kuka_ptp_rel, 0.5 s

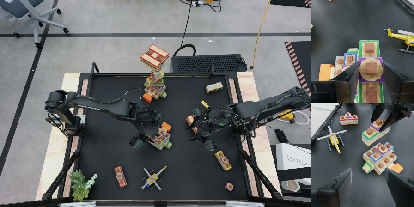R joints 15 62 49 -27 0 0, -82 -140 198, -19 74 -64, 97 25 0, 45. L joints -3 99 77 -34 19 26, -85 25 150, -36 -50 -79, -81 59 0, 31. Camera -295 17 1010, 41 0 -91, 0 -100 0

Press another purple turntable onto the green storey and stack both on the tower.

R: GRIP(45.5)
L: PTP_REL {A1 3.46, A2 3.35, A3 3.39, A4 -1.08, A5 1.85, A6 3.06}
L: GRIP(0.0)
